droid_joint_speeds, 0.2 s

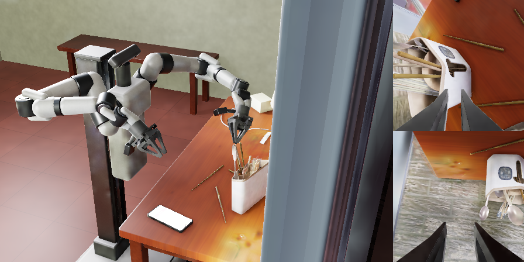R joints -132 111 -109 -138 -73 -43 -27, 333 -259 253, 78 -2 -63, -3 100 -7, 29. L joints -55 56 -45 -111 9 -15 -59, 505 22 195, 10 -71 -70, -64 49 -59, 14. Torso joints 480. Base. Camera 1039 -1512 1133, -36 80 -49, 91 42 0

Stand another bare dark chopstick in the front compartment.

[0.00, 0.00, 0.00, 0.00, 0.00, 0.00, 0.00, 0.68, 0.00, 0.00, -0.02, 0.06, -0.78, -0.70, -0.19, 0.84, 0.000, 0.000, 0.000, 0.00]
